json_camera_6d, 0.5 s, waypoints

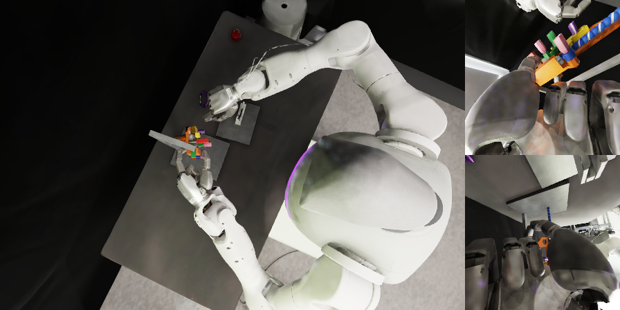R -80 -134 984, -40 43 80, 91 16 37, 0, tips -43 -84 190, -43 -87 190, -29 -70 100, -9 -76 95, 8 -85 85. L -119 -7 806, 12 -95 29, -99 -11 4, 48, tips -51 68 197, -48 126 197, -23 78 97, -4 79 90, 17 85 83. Camera 1089, 0 -9 -100
{"right": {"position": [-0.080, -0.134, 0.984], "rotation": [-0.033, -0.886, 0.462, 0.914, 0.160, 0.373], "gripper": 0.000, "thumb": [-0.043, -0.084, 0.190], "index": [-0.043, -0.087, 0.190], "middle": [-0.029, -0.070, 0.100], "ring": [-0.009, -0.076, 0.095], "little": [0.008, -0.085, 0.085]}, "left": {"position": [-0.119, -0.007, 0.806], "rotation": [0.003, 0.289, 0.957, -0.993, -0.115, 0.038], "gripper": 0.048, "thumb": [-0.051, 0.068, 0.197], "index": [-0.048, 0.126, 0.197], "middle": [-0.023, 0.078, 0.097], "ring": [-0.004, 0.079, 0.090], "little": [0.017, 0.085, 0.083]}}

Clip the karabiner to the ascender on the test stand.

{"right": {"position": [-0.102, -0.223, 1.055], "rotation": [-0.090, -0.992, -0.088, 0.969, -0.107, 0.222], "gripper": 0.000, "thumb": [-0.043, -0.084, 0.191], "index": [-0.043, -0.087, 0.190], "middle": [-0.029, -0.070, 0.100], "ring": [-0.009, -0.076, 0.095], "little": [0.008, -0.085, 0.085]}, "left": {"position": [-0.119, -0.007, 0.806], "rotation": [0.003, 0.291, 0.957, -0.993, -0.114, 0.038], "gripper": 0.051, "thumb": [-0.051, 0.068, 0.197], "index": [-0.048, 0.125, 0.197], "middle": [-0.023, 0.078, 0.097], "ring": [-0.004, 0.079, 0.090], "little": [0.017, 0.085, 0.083]}}
